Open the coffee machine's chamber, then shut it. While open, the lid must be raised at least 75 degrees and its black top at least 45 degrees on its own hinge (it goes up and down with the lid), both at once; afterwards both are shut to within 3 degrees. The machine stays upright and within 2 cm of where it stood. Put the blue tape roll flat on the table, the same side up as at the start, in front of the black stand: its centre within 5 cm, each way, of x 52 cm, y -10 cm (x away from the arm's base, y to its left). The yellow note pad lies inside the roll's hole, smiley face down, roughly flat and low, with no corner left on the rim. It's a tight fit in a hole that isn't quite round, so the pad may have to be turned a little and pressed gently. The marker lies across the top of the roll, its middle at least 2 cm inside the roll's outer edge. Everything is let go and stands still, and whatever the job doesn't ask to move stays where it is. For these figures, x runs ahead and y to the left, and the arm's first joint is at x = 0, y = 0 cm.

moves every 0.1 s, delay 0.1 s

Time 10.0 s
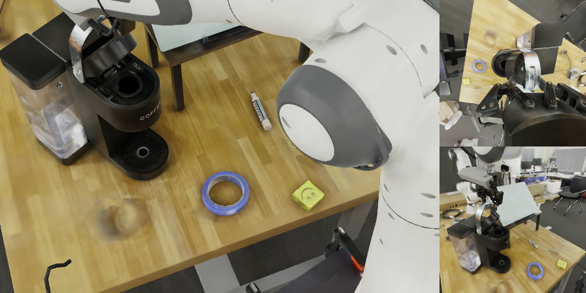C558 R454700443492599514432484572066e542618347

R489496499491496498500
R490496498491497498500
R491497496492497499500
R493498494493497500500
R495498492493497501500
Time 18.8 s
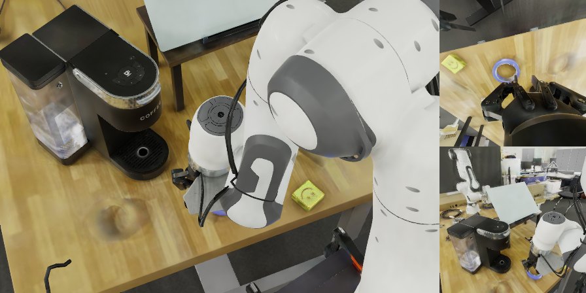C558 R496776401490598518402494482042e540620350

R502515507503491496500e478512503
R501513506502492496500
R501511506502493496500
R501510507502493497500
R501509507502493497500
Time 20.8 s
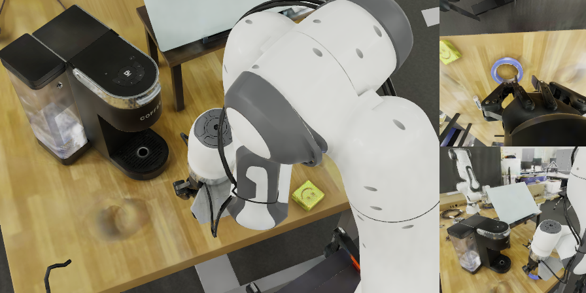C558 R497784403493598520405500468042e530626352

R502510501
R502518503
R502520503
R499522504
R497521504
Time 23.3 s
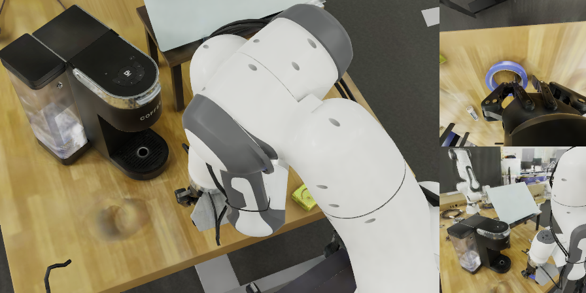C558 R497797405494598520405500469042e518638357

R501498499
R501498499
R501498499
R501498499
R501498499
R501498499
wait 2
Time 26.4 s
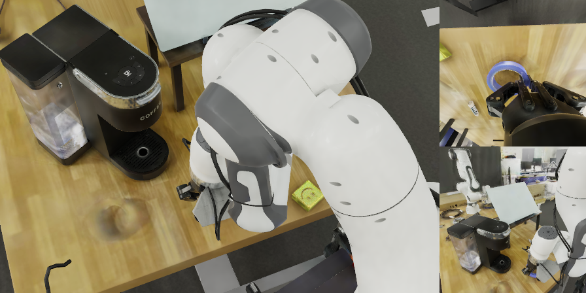C558 R498791407492598519406500465017e525633359

R513489544500491499490
R511495549501490499490
R508500548500489499490
R506502549500489499490
R505503550500489499490
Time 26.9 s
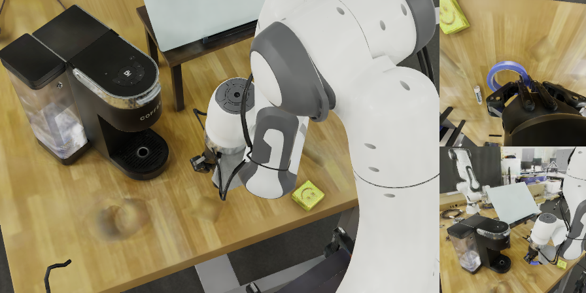C558 R504787421490598518410499456017e540630369

R504505548500489499490
R500509534500492499490
R497517527499493500490
R495523520499494500490
R493526518498495500490
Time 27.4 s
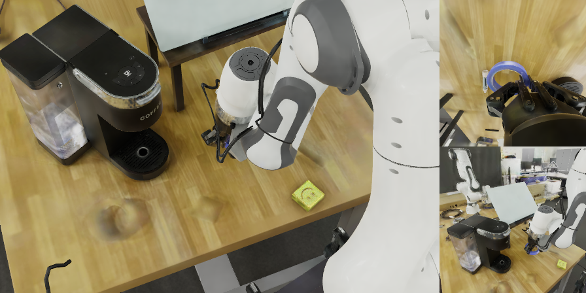C558 R508785436489598519415501447017e552631377

R494523514498497500490
R493524509
R493523505
R492523502
R492523502
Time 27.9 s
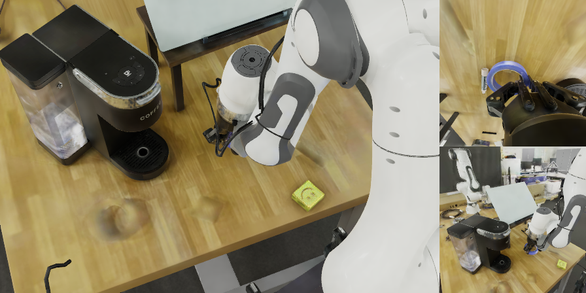C558 R509790440488598517417500444017e554636381

R492522502
R492522502
R492521502
R491518502
R491516502
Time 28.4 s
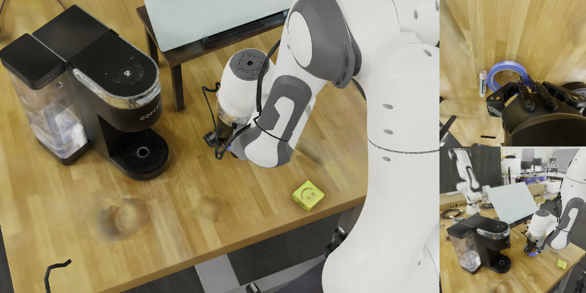C558 R509793440490598516417500444017e552638383

R491513502
R491512502
R491511501
R491511501
R492511501
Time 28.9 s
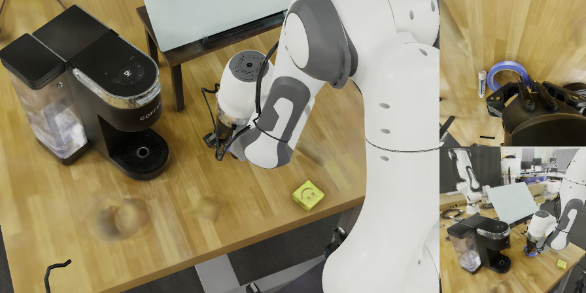C558 R509794440489598517418500443017e551639384

R494509501
R497505501
hold
hold
hold
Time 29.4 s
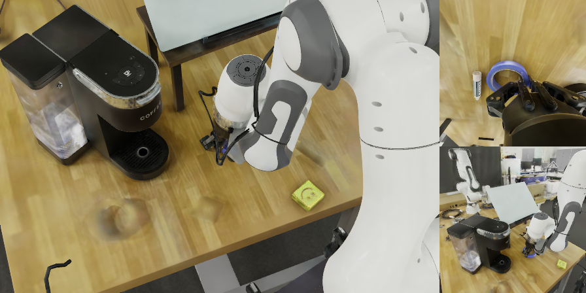C558 R507797440488598517417500444017e550641385

hold
hold
R501499500500500500519
R501499500500500500519
R501499500500500500519
R500500499500500500511
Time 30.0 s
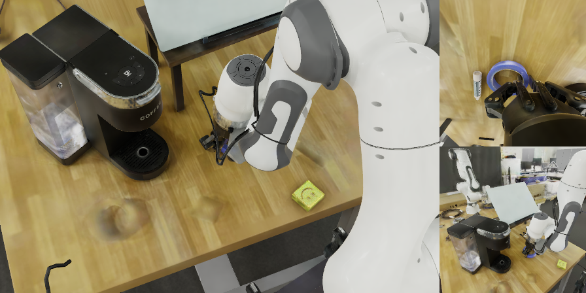C558 R507797440488598517417500444030e550642385

hold
hold
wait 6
R503481498497499497500
R505463496494498494500
R518461489489497489540
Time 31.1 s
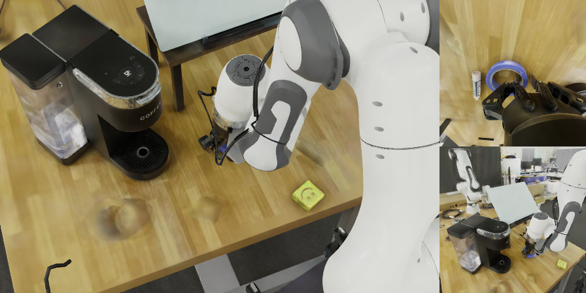C558 R506796440488598516417499444037e551641385

R532463485486496485540
R543474475483496482539
R546484466480495482530
R545489461478495482521
R544490460477495483513
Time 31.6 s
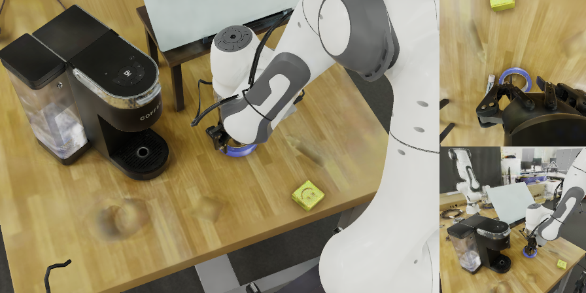C558 R517788435507600499419505441071e561634382

R542489463477495484500
R540488466477495485500
R539488467477496485500
R537488467476496486500
R523491475482497491500
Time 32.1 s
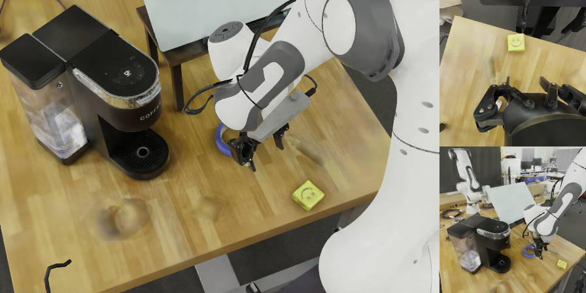C558 R534787423529592476423508436079e562634381

R519494477482498492500
R518495478482498493500
R518495478482499493500
R510496483486499496500
R507495484487500496500
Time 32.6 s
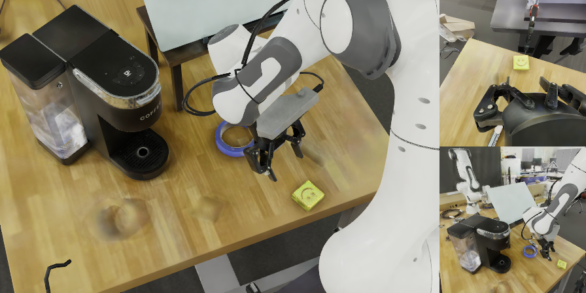C558 R544786416542582462426507433079e562636384

R506494485487500497500
R506493485487500497500
R504494486488500498500
R503494487489500498500
R502494487489500498500
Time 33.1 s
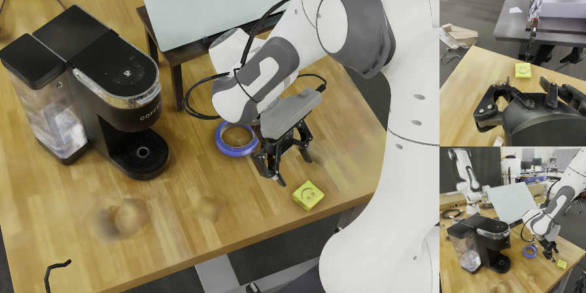C558 R549786413547576456427506432079e561639386

R502493487489500498500
R501493488490500499500
R499494490491500500500
R497494491492501501500
R495493492493501501500
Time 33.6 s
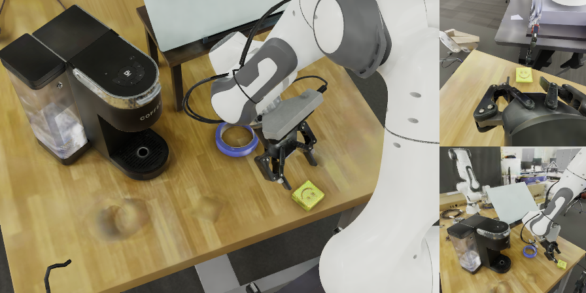C558 R551786411550573453428505431079e561640387

R495493493493501501500
R494493493493501502500
R494493493494501502500
R494494494495501502500
R496496496497500501500
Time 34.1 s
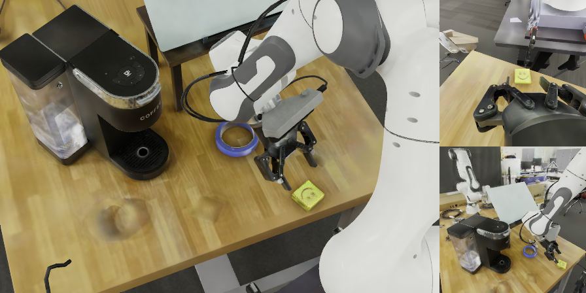C558 R550785410549571450427502431079e560641387

R498498497
hold
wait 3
R505509497
R509516495500501500500
R510517495
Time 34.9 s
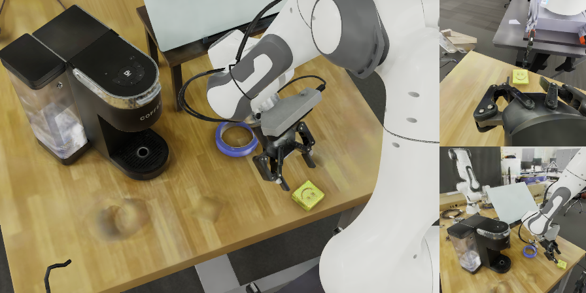C558 R550785409549570448427500431079e560641387

R511520495
R510520496
R508519498503500501500
R507516499503500501500
R507514499504499501500
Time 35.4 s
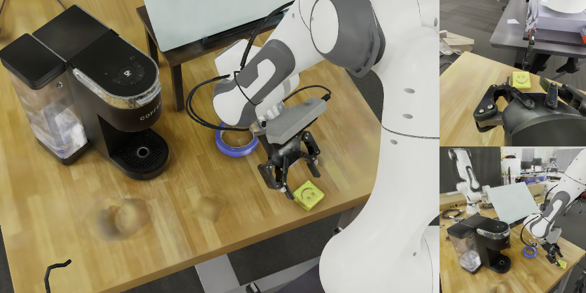C558 R553790406548568445426498433079e561644390

R507513499504499501500
R508513499504498501500
R508513498504498500500
R509514498504498500500
R507512499504498500500
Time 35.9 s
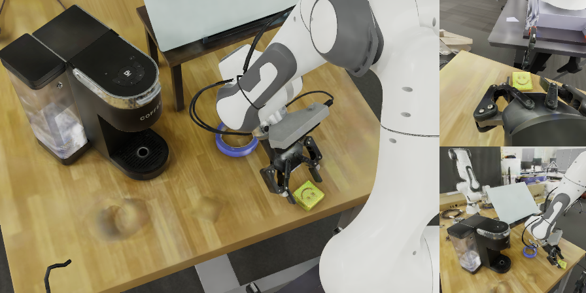C558 R554793405547568444425497434079e561645391

R506509501505498500500
R505507502505498500500
R505506503505498500500
R505505502505498500500
R505505502505498500500
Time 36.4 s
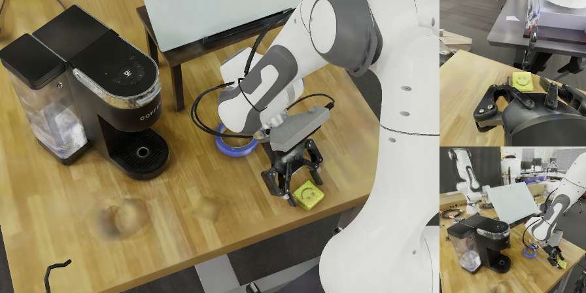C558 R554794405547569444426497433079e561646391

R504504501504499500500
R503501500
R502499500
R502497501
R501496501
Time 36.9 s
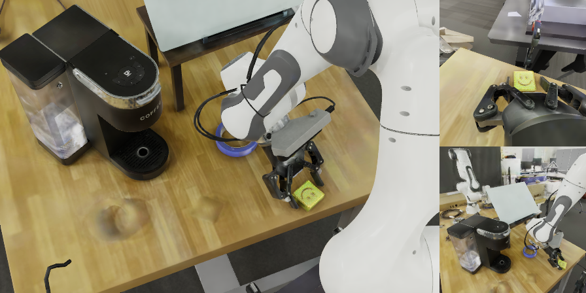C558 R555796405548570448426500432079e561646391

R501496501
R500497500
hold
hold
hold
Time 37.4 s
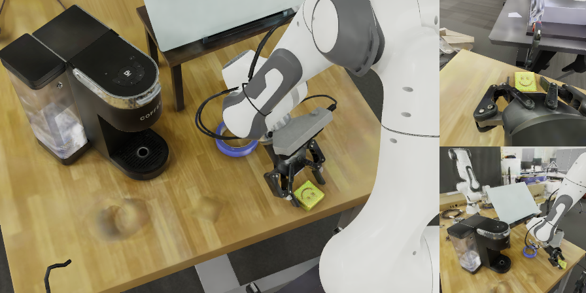C558 R556795405548571448426500432079e561645390

hold
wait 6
R500501500500500500460
R500501500500500500460
R500501500500500500460
R500501500500500500460
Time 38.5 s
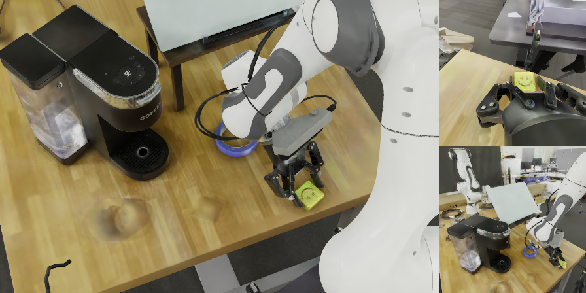C558 R556795405548571448426500432062e561645390

R500501500500500500460
R500501500500500500460
R500501500500500500460
R500501500500500500460
hold
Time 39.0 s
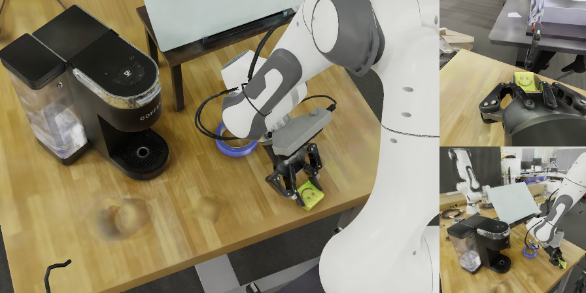C558 R556795405548571448426500432052e563644390

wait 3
R499491500497498508490
R499482500495496515490
R497477501494494523490
R496472501494493526490
R493474501495492527490
R490479500496491527490
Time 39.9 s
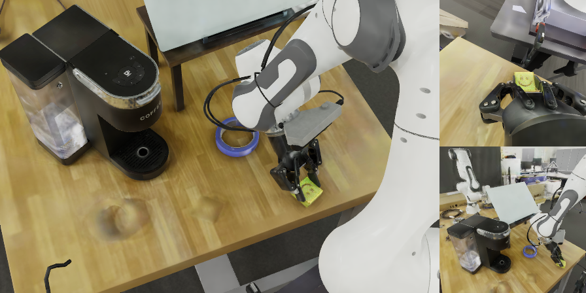C558 R555792406536577447433482428052e568641388

R486485499496491527490
R484490499497490528490
R483492500498490528490
R483493502499490528490
R484492502500490527490
